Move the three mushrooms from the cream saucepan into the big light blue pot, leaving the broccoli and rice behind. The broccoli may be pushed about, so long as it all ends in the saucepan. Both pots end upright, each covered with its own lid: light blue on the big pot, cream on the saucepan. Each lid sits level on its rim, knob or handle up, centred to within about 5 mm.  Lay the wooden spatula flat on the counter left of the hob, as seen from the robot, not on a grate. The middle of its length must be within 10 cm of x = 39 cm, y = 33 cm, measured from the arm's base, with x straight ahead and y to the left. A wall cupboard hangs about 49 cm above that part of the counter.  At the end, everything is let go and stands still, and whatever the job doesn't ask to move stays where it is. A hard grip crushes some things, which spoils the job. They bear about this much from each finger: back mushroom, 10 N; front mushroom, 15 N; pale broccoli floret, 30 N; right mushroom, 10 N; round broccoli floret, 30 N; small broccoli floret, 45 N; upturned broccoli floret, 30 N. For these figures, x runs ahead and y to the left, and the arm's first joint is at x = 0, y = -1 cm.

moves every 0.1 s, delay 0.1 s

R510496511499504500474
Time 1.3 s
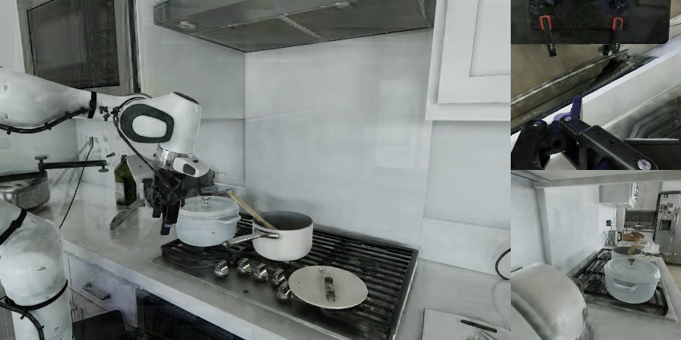C509 R436570444473596507450479584088e347499389

R520492521498509500474
R529487531497513500478
R526487530497512500488
R530486533497512501500
R532486535497514501500
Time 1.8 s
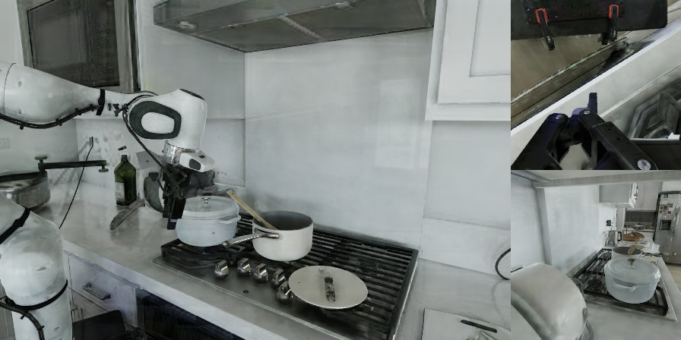C509 R443567451476597508458482589062e352497393

R536484538497516501500
R529486532497513501500
R531486533497513501500
R532486535497514501500
R536485538497516500500
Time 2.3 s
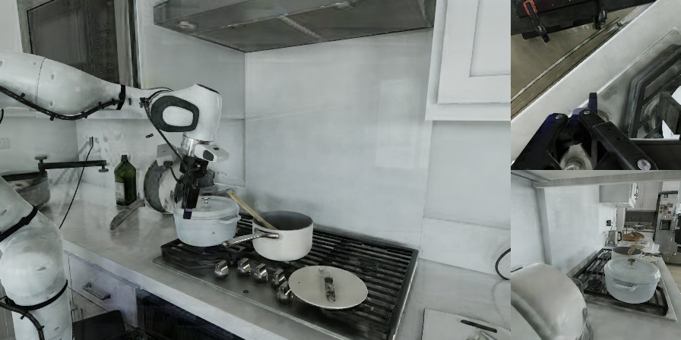C509 R453564461477597508473486595062e361493400

R529487532497513501500
R531489533497513501500
R533489535497514501500
R536488538497516500500
R530490532498513501500
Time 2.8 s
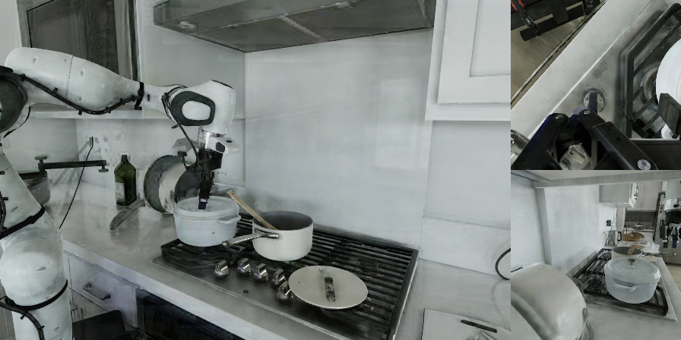C509 R463560472480598507488491599062e372491407

R531491533498514501500
R533492535498515501500
R537491539498517500500
R530492533498513500500
R531493534498513501500
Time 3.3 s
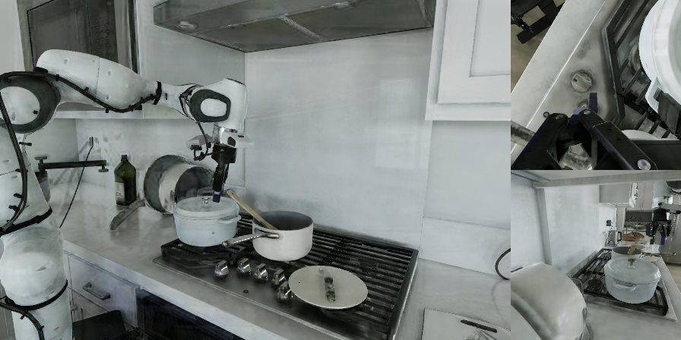C509 R473559483482598507504494600062e382491415

R533494536498515501500
R535493537497516501500
R530494532498513501500
R527495529497512501500
R523495525497511501500
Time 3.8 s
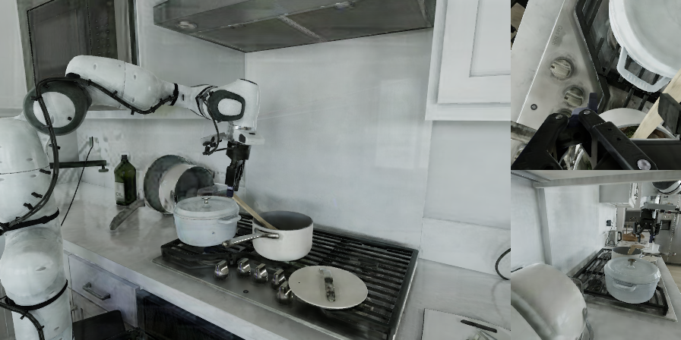C509 R483558493483598508519496598062e393492422

R520494522497510501500
R517493519497508501500
R514493516497507501500
R511494513497506501500
R509494511497505501500
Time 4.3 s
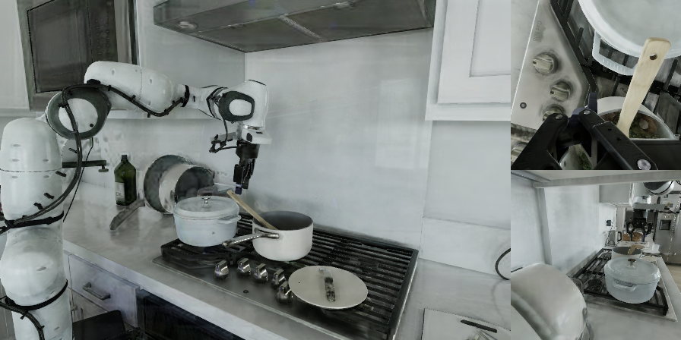C509 R489558500484598508528496596062e399495427

R508495509497505501500
R508495508496504501500
R507495508496504501500
R506496506497503500500
R504496504497503500500
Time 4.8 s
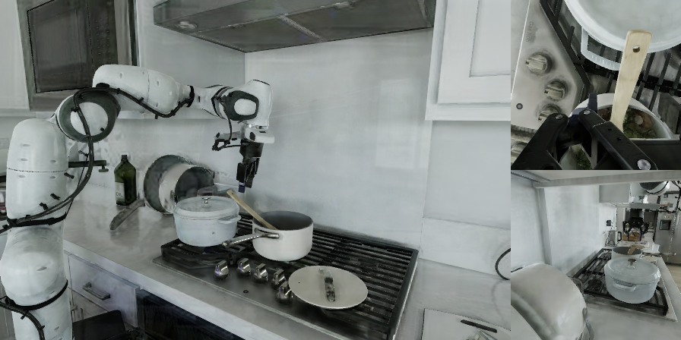C509 R492557503484598508532497595062e403496429

R503496502497502500500
R501496501497502500500
R501496500497501500500
R500496500497501500500
R501497500
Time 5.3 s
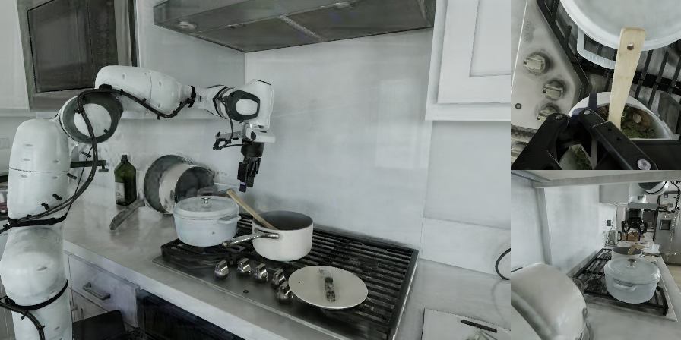C509 R492557503484598507533498594062e404497430

R501498500
hold
hold
hold
hold
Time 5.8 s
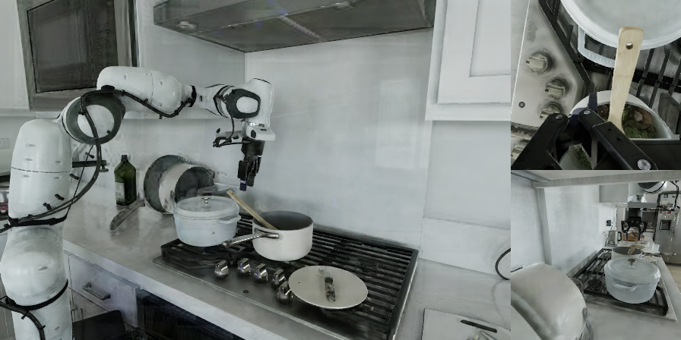C509 R492556503484599506534500594062e405498431

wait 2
R498512501
R497521502
R497526503500499500500
R498529504
R498526504
R498523503
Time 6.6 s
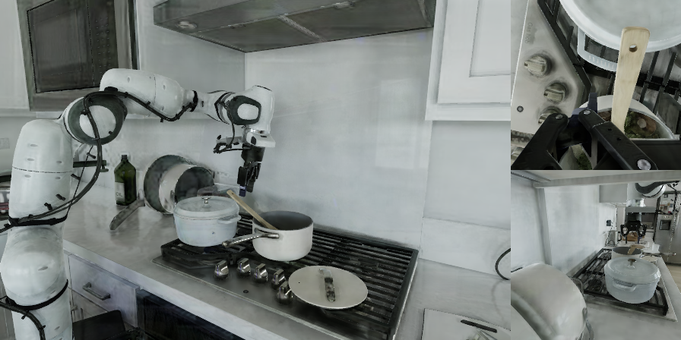C509 R492563504482598505533502594062e405498432

R498518502
R498515501502498498500
R498513501502498498500
R498513501502498498500
R497513500502498498500
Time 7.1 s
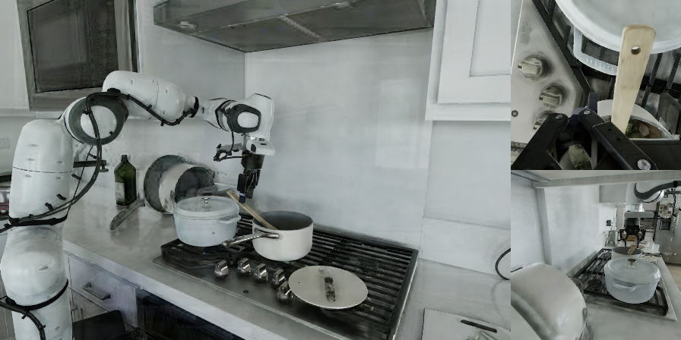C509 R491568505482598504533502594062e405498432

R497512500502498498500
R497509500502498498500
R498506499502498498500
R498504499502498498500
R498503499502498498500
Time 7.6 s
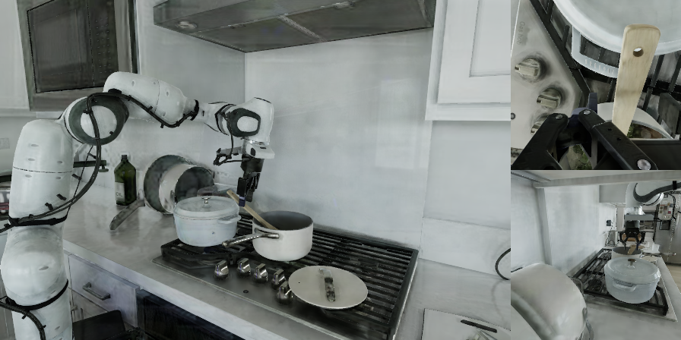C509 R491570505482598504533502594062e405498432

R498503499502498498500
R498503499502498498500
R497502498
R497500498
R497498498501499499460
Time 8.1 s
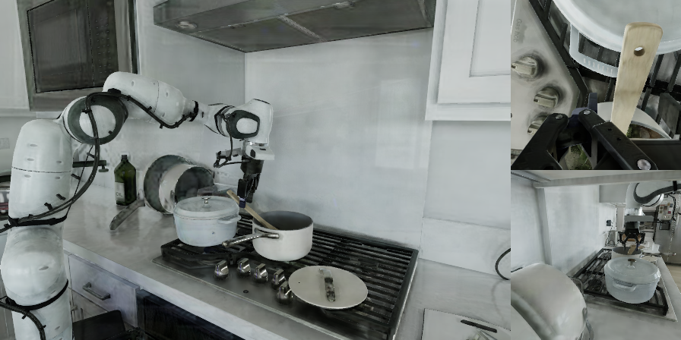C509 R491572505483598505532500595062e404497431

R498498499500500500460
R499499500500500500460
R500500501500500500460
R501501501500500500463
R501501501500500500473
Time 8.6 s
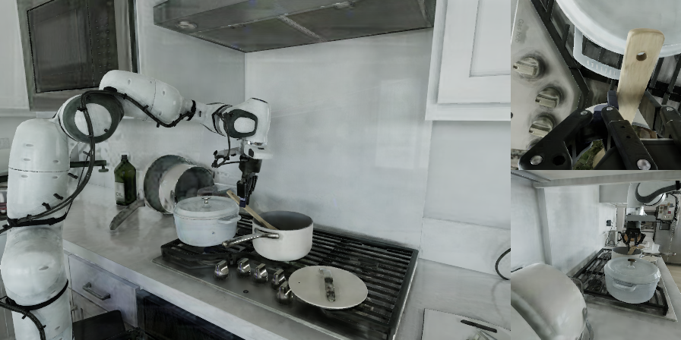C509 R490571505484599506532500595024e403497431

R501501501500500501476
R501501501500500501476
R501501501500500501476
hold
hold
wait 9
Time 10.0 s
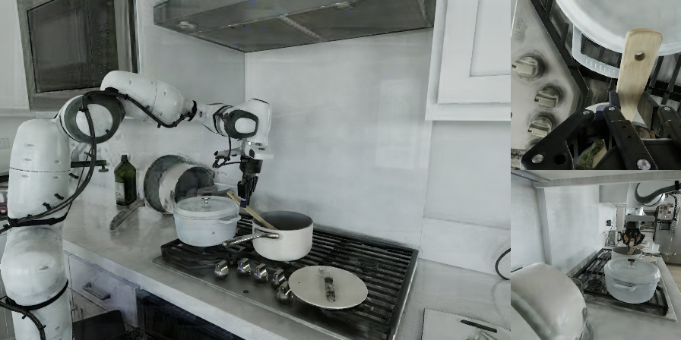C509 R491571505484599505532500595023e403497431

hold
hold
hold
R492487502
R485476504
R480467497500498497490
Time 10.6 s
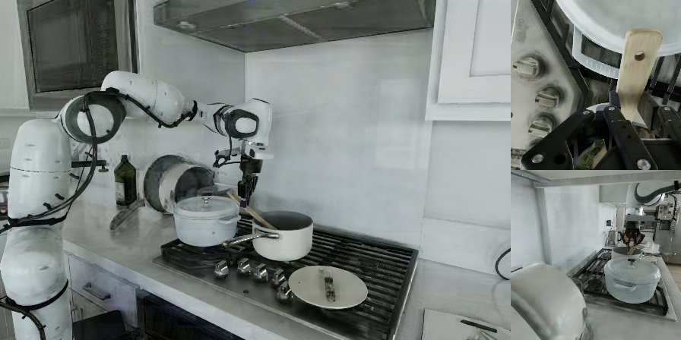C509 R490570505482598505531501595023e403497430

R477462489500496494490
R477464473499492490490
R478470459497489487490
R480479453496488485490
R478485449496486484490
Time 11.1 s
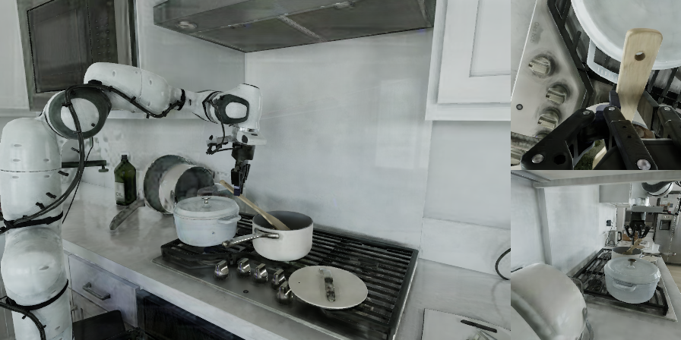C509 R484559499488599503522499598023e394494425

R477490449497485482490
R479494455498486483490
R472498458500484484490
R466501461502481485490
R471502468502484487490
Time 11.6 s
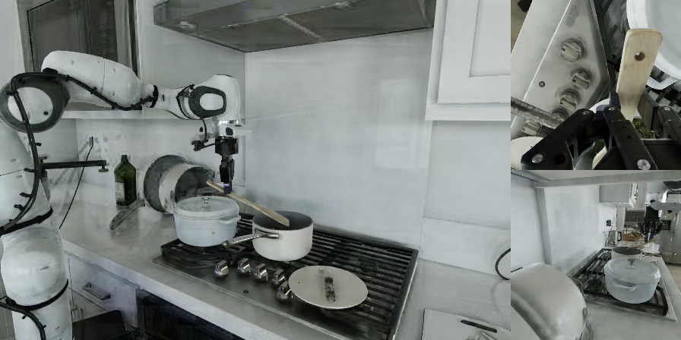C509 R476555487502600501502499600023e378491414

R466505470503483487490
R462507473503481486490
R467507477503483487490
R463508477503482487490
R461508476504480486490
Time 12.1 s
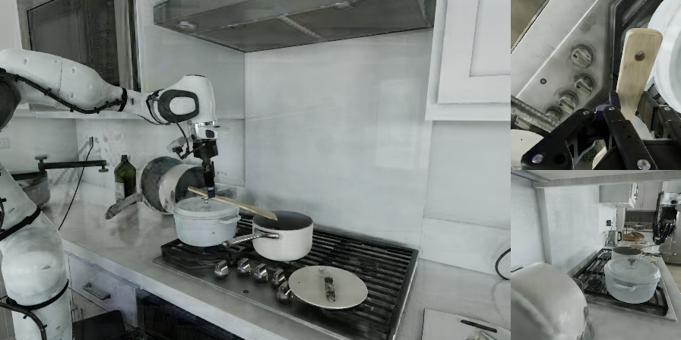C509 R464557480510599506481496598023e362493401

R467507478503483487490
R464508477504482487490
R461508476504480486490
R468508480504483488490
R465508480505482487490
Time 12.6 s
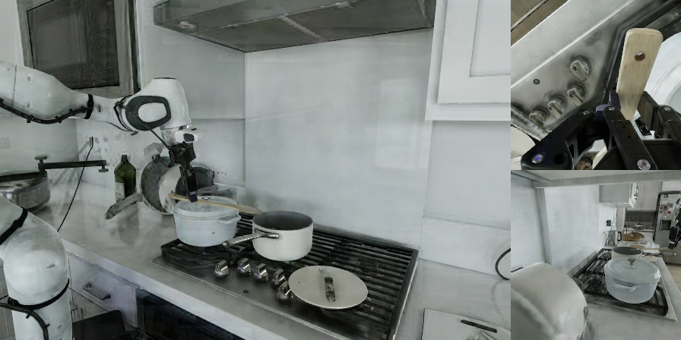C509 R450558474516598512459496591023e348500387

R462509481505480486490
R469509485504483487490
R465510490505481487490
R462510494506480486490
R470509497505483488490
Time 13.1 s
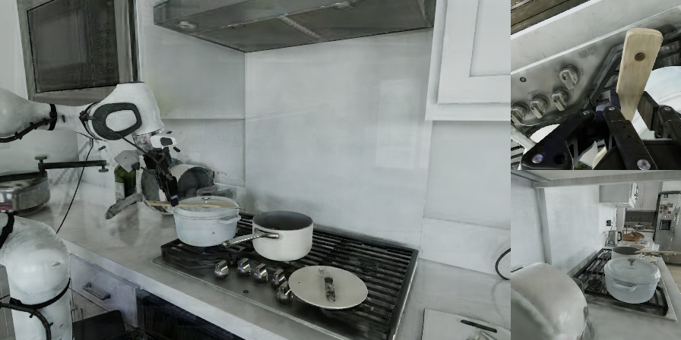C509 R437560470521596520439497579023e338512372

R468510503506482489490
R466511509506480491490
R470510511506482493490
R467511518506482494490
R466511524507482495490
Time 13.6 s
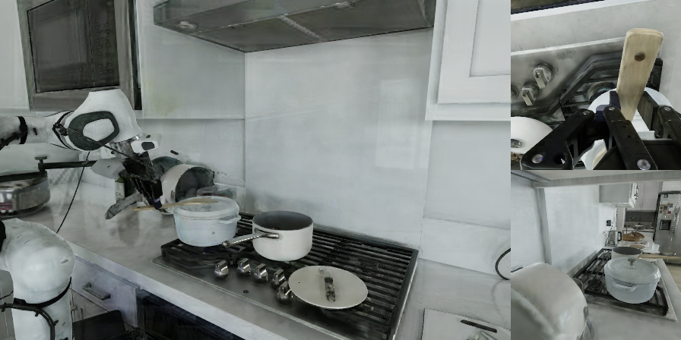C509 R424563472522594527423500563023e337523360

R465511528507481496490
R464511531506481496490
R463511533506481496490
R463510534506481496490
R465514535506481496490
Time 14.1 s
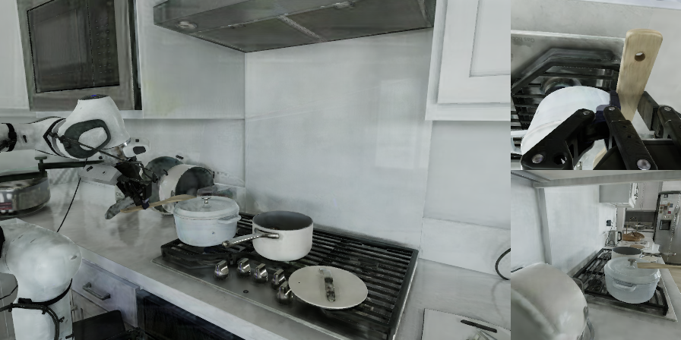C509 R410566482515592536410498543023e344526353

R468518537506480496490
R473520535506481497490
R480527535505486497490
R486533536504491498490
R491534533503495498490
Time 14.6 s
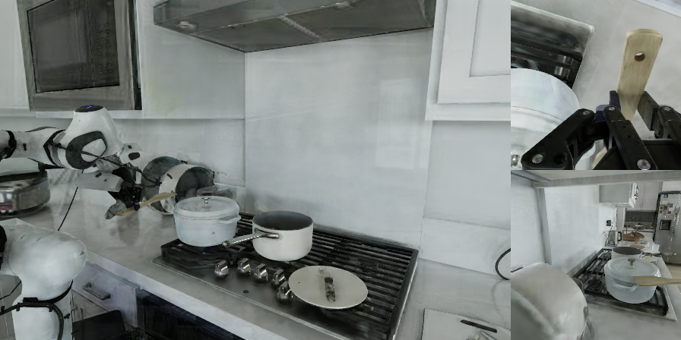C509 R400572493510590543403499524023e353522352

R498539532502497499490
R503541531
R506544531
R504536525
R504537525
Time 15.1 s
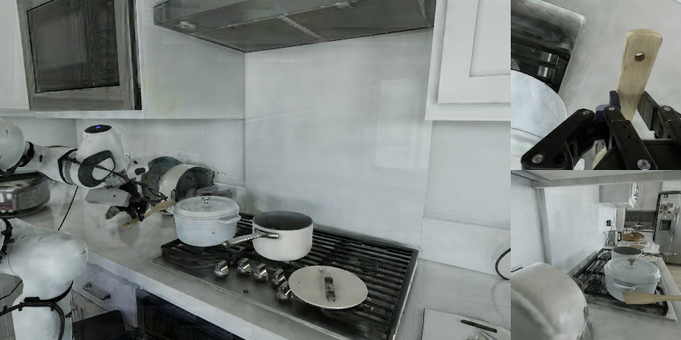C509 R401586502509590543402499522023e359511362

R504538527
R505541529
R504536524
R504537522
R504534521
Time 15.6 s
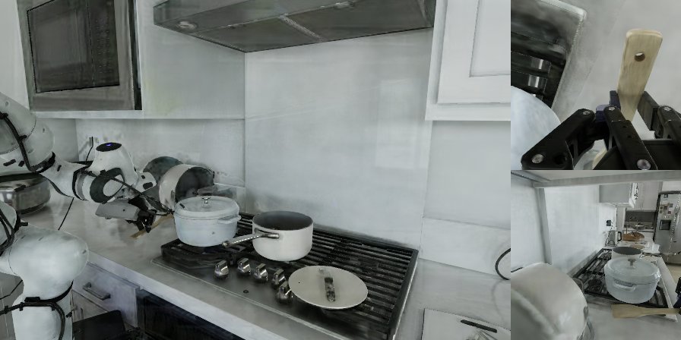C509 R403599510509590543402499522023e365499378

R503530520
R503527518
R502519515
R501515512
R500511509
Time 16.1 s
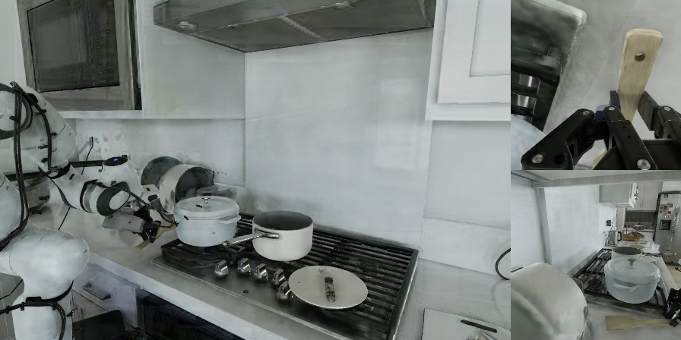C509 R404609514509590542402499522023e370493392

R500509507503499499490
R500508506503499499490
R500507505503499499490
R499507505503499499490
R499507505503499499490
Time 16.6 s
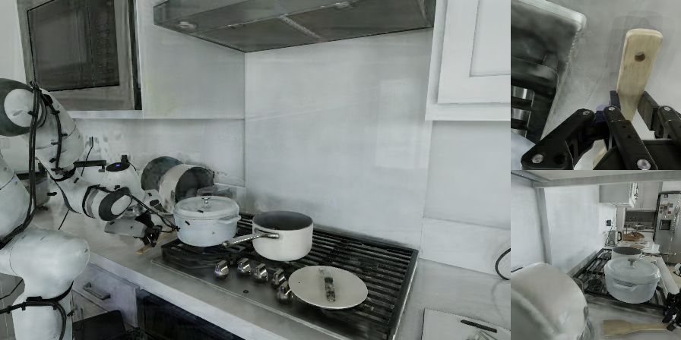C509 R404613515509591542402499522023e373491398

R499505505503499498490
R499502504504499498490
R499500504504499499490
R499498503504499499490
R499497503503499499490
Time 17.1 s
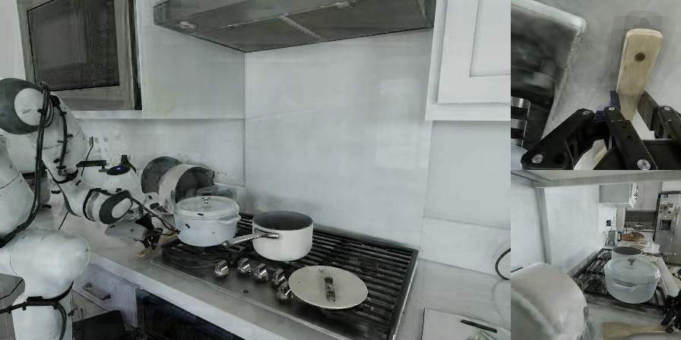C509 R404615515509591542402499522023e374491401

R499496503503499498490
R499497502503499499490
R498499500
R498501498
R499501497
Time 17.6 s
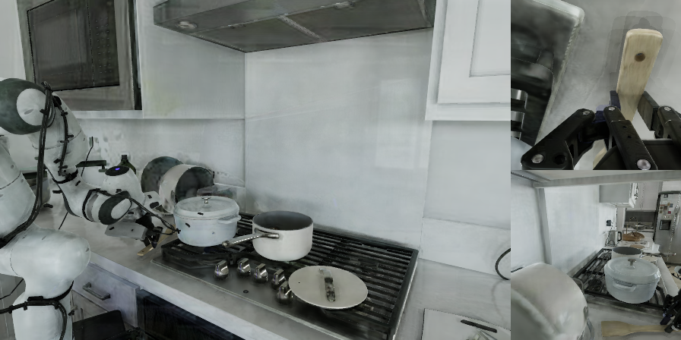C509 R404614517509589544402500521023e374491401

R500501498
hold
hold
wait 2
R500499500500500500516
R500499500500500500516
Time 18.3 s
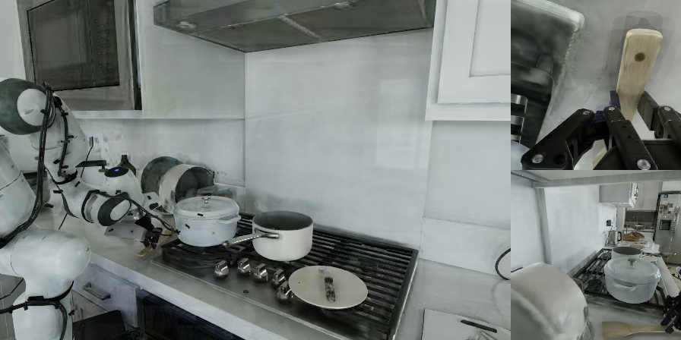C509 R404615516509589544402500521023e374491401

R500499500500500500516
R500499500500500500509
hold
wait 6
R497478495
R495457490
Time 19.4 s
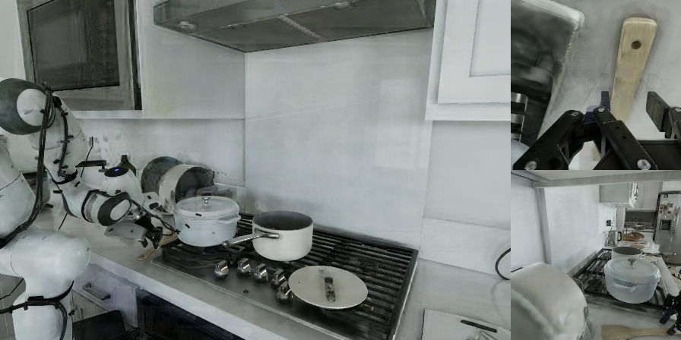C509 R404614516509589545402500521040e373492396

R501440482500498500522
R509429475502496500522
R521429467503493500518
R530434461503490501508
R536439459502488501500
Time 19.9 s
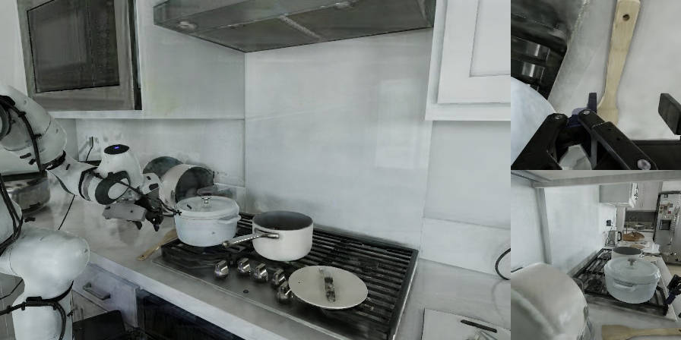C509 R406592510504588548401496514062e368500375

R538442459502487501500
R541446466502486500500
R544450473501487500500
R548459486500487499500
R553466497499488497500
